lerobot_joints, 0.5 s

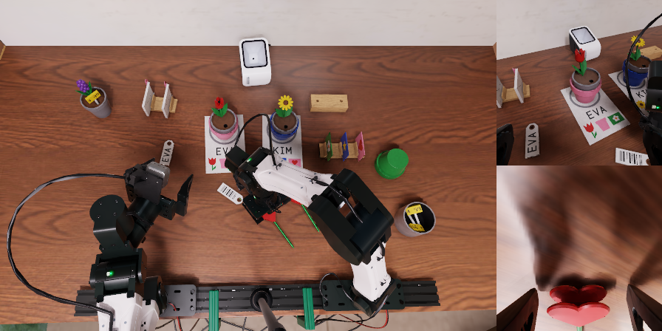R joints 44 120 76 -60 -2 10, 217 -32 15, -21 -15 -97, 56 -83 0, 61. L joints 6 33 20 -9 30 11, 266 194 217, 86 -39 -33, -42 -91 -1, 91. Camera 32 51 926, 33 -3 -94, -2 -100 3
{"right_j1.pos": 44.3, "right_j2.pos": 120.2, "right_j3.pos": 75.7, "right_j4.pos": -59.8, "right_j5.pos": -2.5, "right_j6.pos": 9.8, "right_grip.pos": 67, "left_j1.pos": 6.3, "left_j2.pos": 32.8, "left_j3.pos": 20.4, "left_j4.pos": -9.4, "left_j5.pos": 29.6, "left_j6.pos": 11.3, "left_grip.pos": 99}

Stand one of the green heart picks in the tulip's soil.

{"right_j1.pos": 44.6, "right_j2.pos": 120.1, "right_j3.pos": 75.5, "right_j4.pos": -59.8, "right_j5.pos": -2.5, "right_j6.pos": 9.9, "right_grip.pos": 0, "left_j1.pos": 6.3, "left_j2.pos": 32.8, "left_j3.pos": 20.4, "left_j4.pos": -9.4, "left_j5.pos": 29.6, "left_j6.pos": 11.3, "left_grip.pos": 100}
